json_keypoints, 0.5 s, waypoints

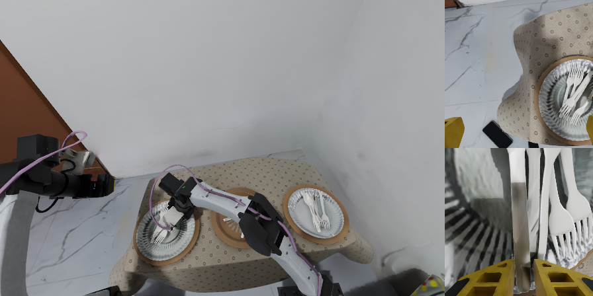R 304 147 52, 13 34 -93, 50 79 36, 14. L 279 360 303, 47 2 -88, 2 -100 -1, 94. Camera -47 -26 795, 69 -2 -73, -5 -100 -2
{"right": {"points": [288.7, 106.3, 163.7, 295.2, 133.8, 45.8, 312.5, 160.8, 58.1]}, "left": {"points": [223.0, 357.9, 408.8, 280.1, 302.7, 302.4, 277.6, 416.8, 303.0]}}

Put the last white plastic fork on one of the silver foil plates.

{"right": {"points": [285.2, 113.1, 184.9, 287.8, 135.2, 65.1, 309.2, 169.8, 79.7]}, "left": {"points": [222.8, 358.0, 408.9, 280.0, 302.6, 302.5, 277.4, 417.0, 303.1]}}
